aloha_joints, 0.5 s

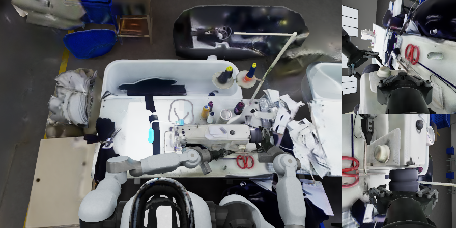R joints -102 41 54 105 -35 9 -36, 417 -484 146, 72 9 -69, 69 -2 72, 101. L joints 35 -84 54 -78 50 5 17, 333 -356 92, 22 -86 -47, -20 43 -88, 0. Camera 7 -23 1416, 39 1 -92, 0 -100 -1
[0.607, -1.468, 0.949, -1.367, 0.879, 0.090, 0.296, 0.00, -1.788, 0.718, 0.937, 1.825, -0.603, 0.161, -0.622, 0.99]

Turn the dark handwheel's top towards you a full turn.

[0.607, -1.468, 0.949, -1.367, 0.879, 0.090, 0.296, 0.00, -1.695, 0.592, 0.876, 1.815, -0.500, 0.084, -0.835, 0.86]
